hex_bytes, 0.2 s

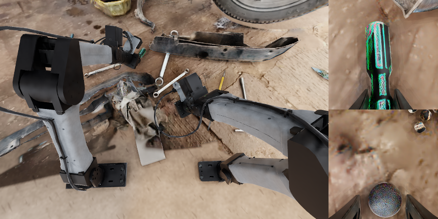R 91 574 218, -18 93 32, 88 0 48, 46. L -131 576 471, 33 77 54, 86 -2 -51, 25. Camera 598, 2 94 33, 100 -2 0

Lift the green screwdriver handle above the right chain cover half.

7FF8027F680B7FC80296691A80B6AA803801802E0E
